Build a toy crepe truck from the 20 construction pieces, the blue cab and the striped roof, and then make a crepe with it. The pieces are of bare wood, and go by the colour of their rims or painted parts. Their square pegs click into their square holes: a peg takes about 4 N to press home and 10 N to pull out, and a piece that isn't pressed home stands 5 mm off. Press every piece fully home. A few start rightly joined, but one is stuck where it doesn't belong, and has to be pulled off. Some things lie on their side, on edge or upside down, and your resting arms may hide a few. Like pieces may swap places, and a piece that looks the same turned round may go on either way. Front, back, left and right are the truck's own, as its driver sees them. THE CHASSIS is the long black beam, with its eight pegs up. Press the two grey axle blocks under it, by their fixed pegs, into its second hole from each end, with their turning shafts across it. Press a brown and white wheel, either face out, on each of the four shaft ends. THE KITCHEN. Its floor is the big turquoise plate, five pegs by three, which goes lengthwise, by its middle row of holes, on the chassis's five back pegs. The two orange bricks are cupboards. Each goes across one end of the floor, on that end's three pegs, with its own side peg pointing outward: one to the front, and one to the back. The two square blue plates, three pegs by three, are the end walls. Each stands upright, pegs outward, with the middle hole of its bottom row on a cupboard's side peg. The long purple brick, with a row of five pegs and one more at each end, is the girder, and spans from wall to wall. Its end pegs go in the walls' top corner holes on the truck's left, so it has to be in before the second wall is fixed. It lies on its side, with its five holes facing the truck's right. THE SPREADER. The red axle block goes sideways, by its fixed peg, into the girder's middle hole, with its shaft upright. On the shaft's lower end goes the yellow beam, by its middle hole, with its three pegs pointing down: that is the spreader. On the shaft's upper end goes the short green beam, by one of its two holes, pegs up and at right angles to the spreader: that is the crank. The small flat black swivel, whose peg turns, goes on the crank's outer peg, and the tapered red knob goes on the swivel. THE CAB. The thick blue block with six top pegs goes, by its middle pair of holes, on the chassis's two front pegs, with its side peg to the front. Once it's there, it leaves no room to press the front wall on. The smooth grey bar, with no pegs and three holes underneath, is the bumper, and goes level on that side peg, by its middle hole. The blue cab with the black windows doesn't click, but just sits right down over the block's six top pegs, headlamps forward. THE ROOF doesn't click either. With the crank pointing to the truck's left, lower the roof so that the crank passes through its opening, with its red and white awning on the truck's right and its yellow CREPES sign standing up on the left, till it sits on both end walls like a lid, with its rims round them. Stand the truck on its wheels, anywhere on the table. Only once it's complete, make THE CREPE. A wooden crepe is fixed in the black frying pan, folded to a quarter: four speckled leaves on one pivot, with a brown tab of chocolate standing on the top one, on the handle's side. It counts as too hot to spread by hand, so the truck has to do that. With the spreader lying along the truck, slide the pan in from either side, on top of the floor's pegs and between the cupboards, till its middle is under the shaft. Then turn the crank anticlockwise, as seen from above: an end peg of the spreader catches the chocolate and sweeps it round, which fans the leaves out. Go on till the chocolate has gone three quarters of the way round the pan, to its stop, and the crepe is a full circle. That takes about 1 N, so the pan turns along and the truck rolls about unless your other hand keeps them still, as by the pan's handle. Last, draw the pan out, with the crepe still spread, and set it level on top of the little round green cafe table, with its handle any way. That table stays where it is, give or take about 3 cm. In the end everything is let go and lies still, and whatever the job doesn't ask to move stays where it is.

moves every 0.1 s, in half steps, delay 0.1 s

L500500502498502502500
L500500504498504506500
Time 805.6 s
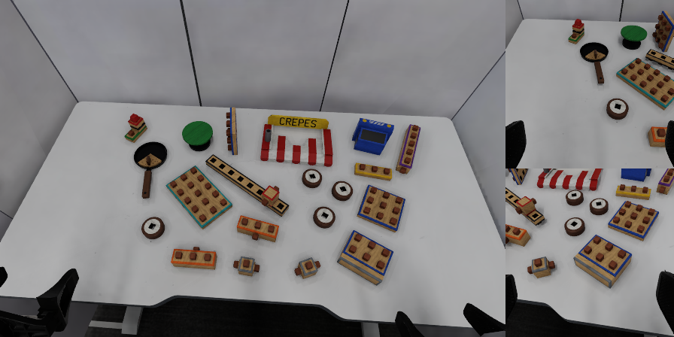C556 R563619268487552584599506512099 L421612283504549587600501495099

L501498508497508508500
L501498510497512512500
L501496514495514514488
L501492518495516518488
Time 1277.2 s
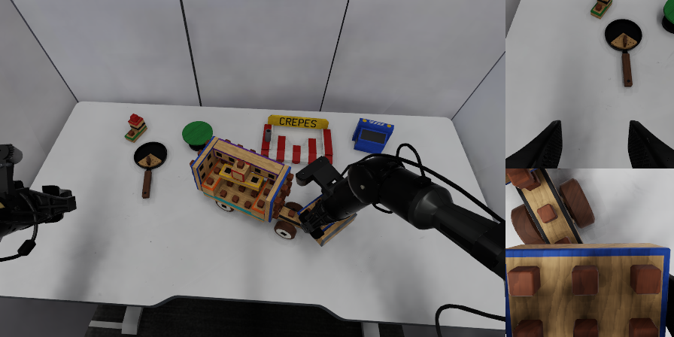C556 R533649320486597522576496565095 L413615315493576564600504506046

R451486512498454504490
R453488510498456504490
R458490505500464504490
R462492505500468504490
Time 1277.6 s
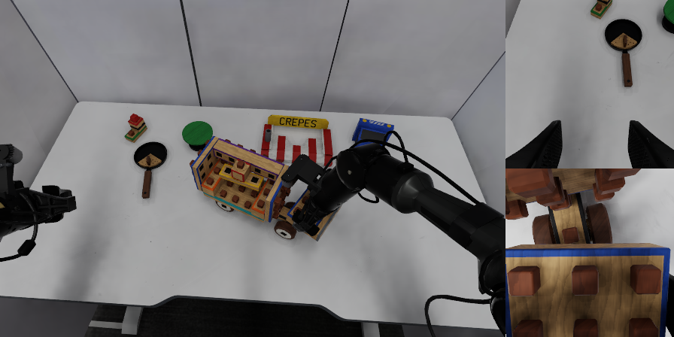C556 R527650323481597517557497582095 L413615315493576564600504506046

R470498502500476504490
R476500502500482506490
R478500500500488506490
R480496501500492506490
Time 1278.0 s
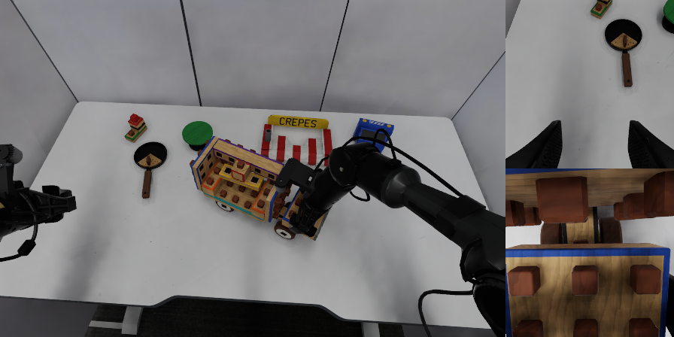C556 R524653323479597514546498589095 L413615315493576564600504506046

R482498503502496506490
R484498503502496506490
R484500503502498506490
R484498501
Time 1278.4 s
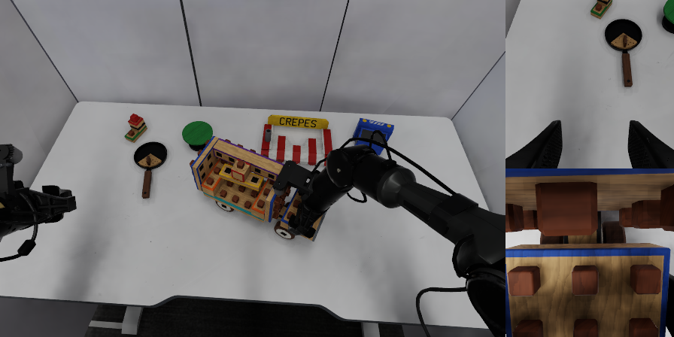C556 R523655323478597513544498590095 L413615315493576564600504506046

R486494499
R486488499
R488488499
R488488499
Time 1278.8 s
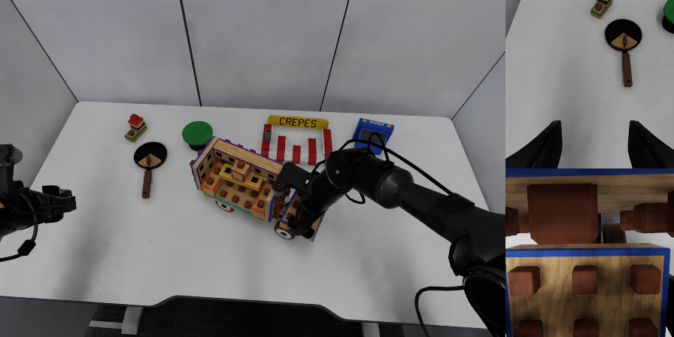C556 R523656324478597514544497590095 L413615315493576564600504506046

R488488497
R490488499
R492490501
R496490500
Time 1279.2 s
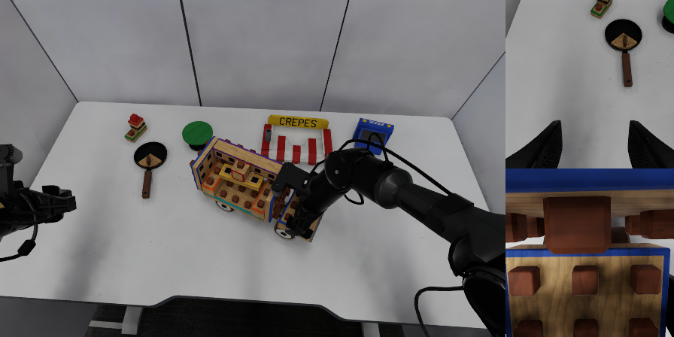C556 R522655323477596513544498590095 L413615315493576564600504506046

R498492502
R498492502
R500492502
R500494500
R500496500
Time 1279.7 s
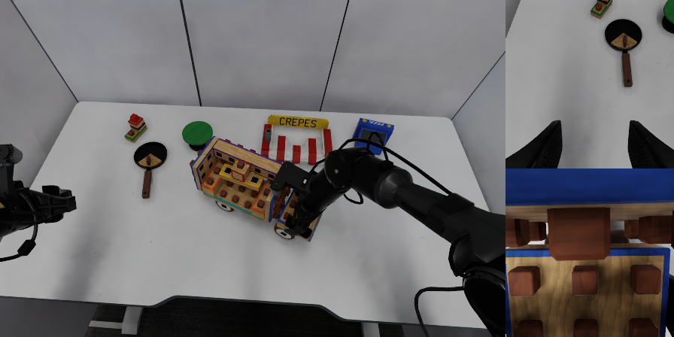C556 R521655323476596514544498590095 L413615315493576564600504506046

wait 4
R504504500
R506506500
R506506500
R506506496
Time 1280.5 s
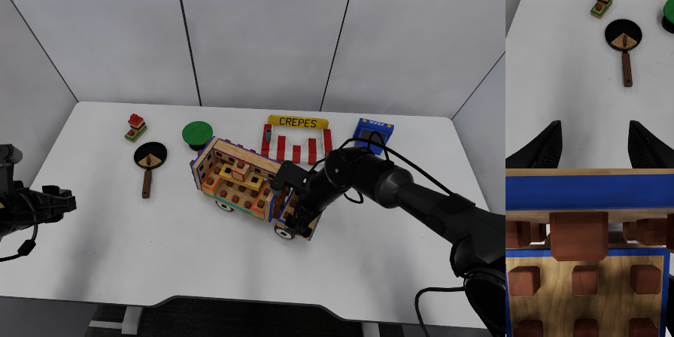C556 R521654324476596514543498590095 L413615315493576564600504506046

R506506496
R506506496
R506506498
R506506498
R504506498
R504504500
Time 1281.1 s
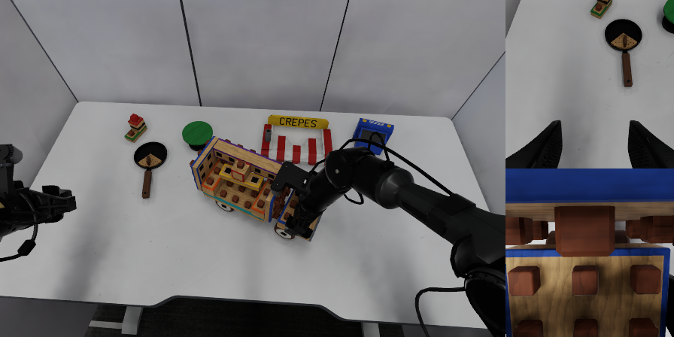C556 R521655323476596513543498590095 L413615315493576564600504506046

hold
hold
hold
hold
hold
R498500500
R496498500
R496498500
R496500500
R496498500
R496498500
hold
hold
R498500502
R500502504
R498502504
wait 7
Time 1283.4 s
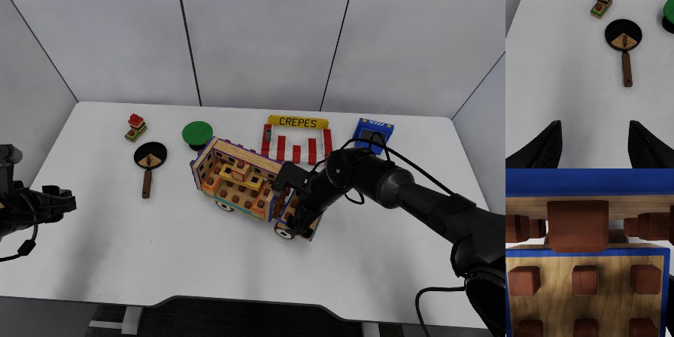C556 R522655323476596514543498590095 L413615315493576564600504506046

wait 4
R502498500
hold
R502500498
R500502498
R500504498
R502506498
R502508498
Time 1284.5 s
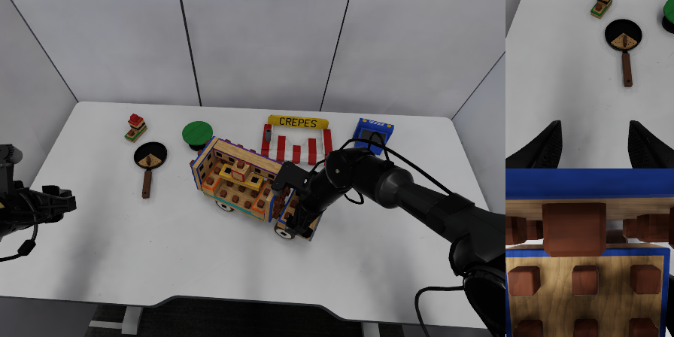C556 R522655324476596514543498590095 L413615315493576564600504506046

R502510498
R502510496
R502510494
R502508494
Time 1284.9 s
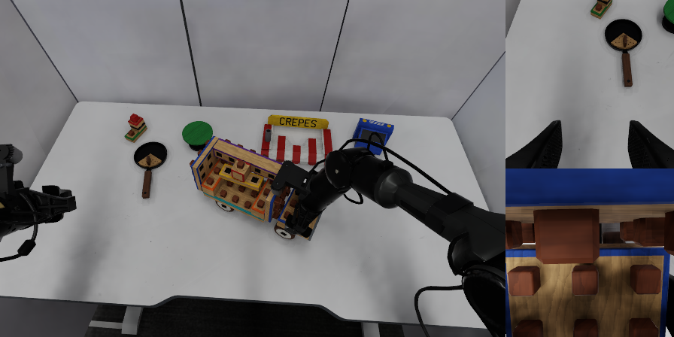C556 R522655324476596515543497590095 L413615315493576564600504506046

R502508494
R502506494
R502506494
R502506494
R502506494
R502506496
R502504496
R502504496
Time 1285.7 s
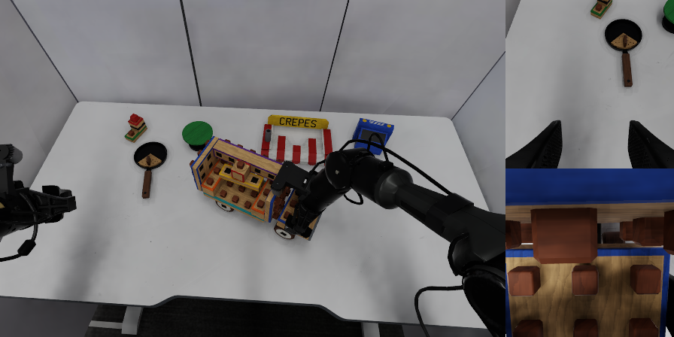C556 R522656324475596515544497590095 L413615315493576564600504506046

R502504496
R502504496
R502504496
R502504496
R502504496
R502504496
R502504496
R502502496
R502502498
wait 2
R500490498
R500478498
R498486500
R498492500
R498490506
R497488508
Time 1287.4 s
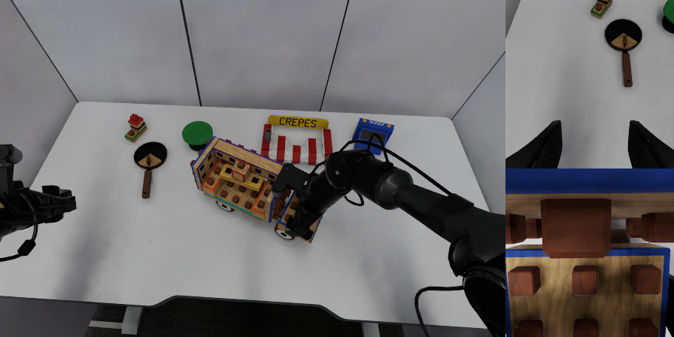C556 R522656323476596513543499590095 L413615315493576564600504506046

R497486510
R495482512
R495482514506498502490
R495480514506498502490
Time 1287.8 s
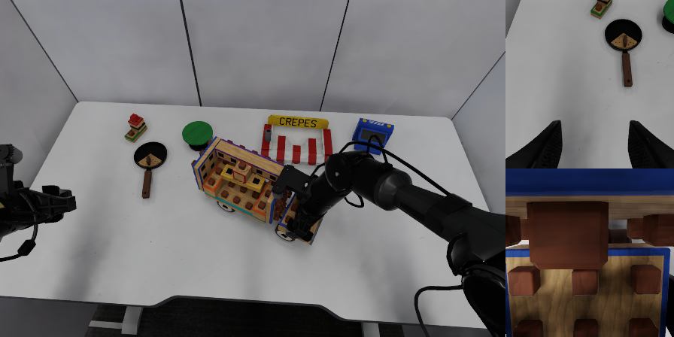C556 R522657322477596512544500590095 L413615315493576564600504506046

R495482512506498502490
R495482512506498502490
R495486512
R497488510
R498490506
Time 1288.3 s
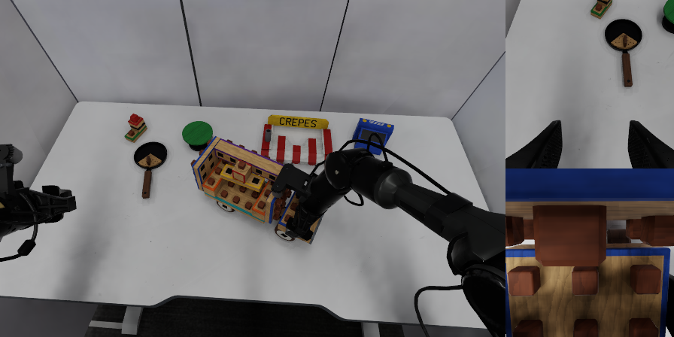C556 R522656323476596512543500590095 L413615315493576564600504506046

R500494504
R500496502
R500496502
hold
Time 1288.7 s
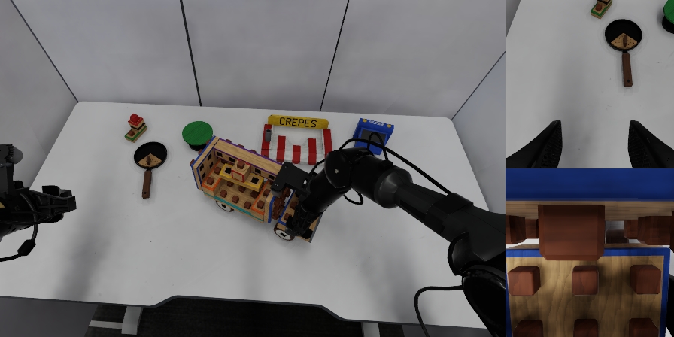C556 R522655323476596512543499590095 L413615315493576564600504506046

hold
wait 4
R500500498
hold
hold
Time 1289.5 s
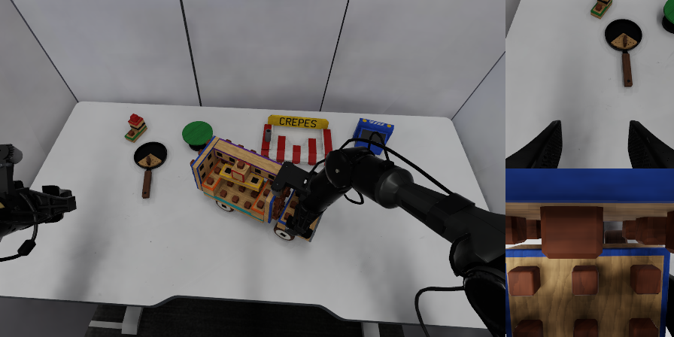C556 R522655323476596513543499590095 L413615315493576564600504506046

hold
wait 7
R500500498
hold
hold
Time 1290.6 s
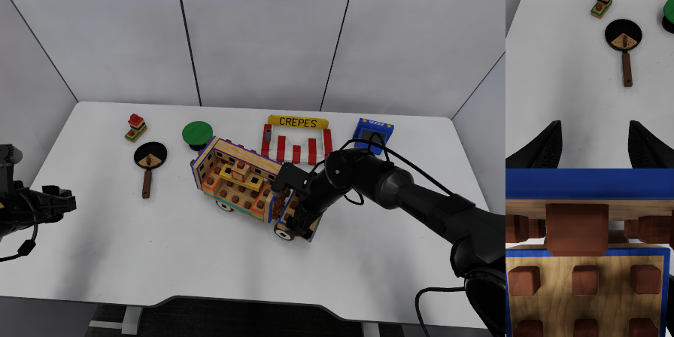C556 R522655323476596513543499590095 L413615315493576564600504506046

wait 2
R502502500
R504502500
R504504500
R502504500
R502506500
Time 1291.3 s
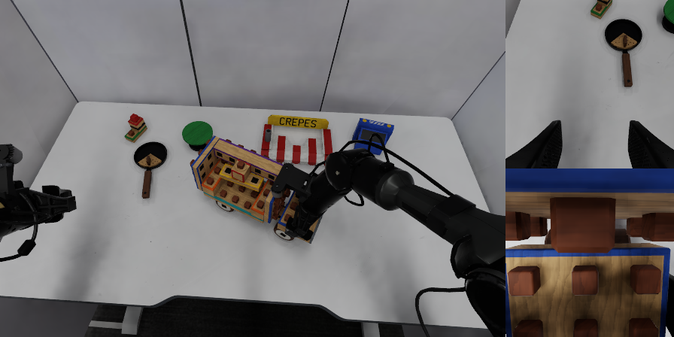C556 R522655322476596513543499590095 L413615315493576564600504506046

R502506502
R502508502
R502510500
R500508500
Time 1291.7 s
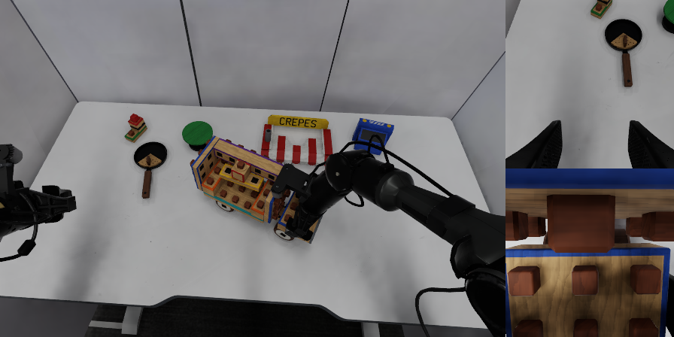C556 R522656323476596514543498590095 L413615315493576564600504506046

R502508500
R502508498
R502508498
R502508500
R502506500
R502506500
R502506500
R502506500
R500504500
